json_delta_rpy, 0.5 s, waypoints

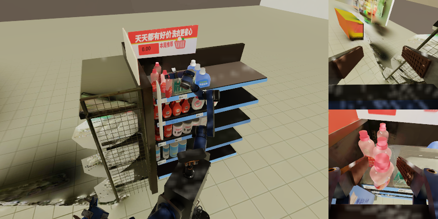R 383 -501 196, 72 -51 -47, -58 -81 0, 58. L 347 468 -88, 94 -1 -34, 10 -95 30, 75. Base. Head -47 0. Camera -211 579 847, 40 -67 -63, -86 -51 0

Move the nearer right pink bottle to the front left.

{"right": {"rotation": {"roll": 0.1, "pitch": -0.1, "yaw": 1.0}, "grip": 0.22}, "left": {"position": {"x": 0.1, "y": 0.1, "z": -0.3}}, "base": {"forward": -0.1, "left": 0.0, "turn_left": 0.0}, "head": {"pan": 0.1, "tilt": 0.0}}
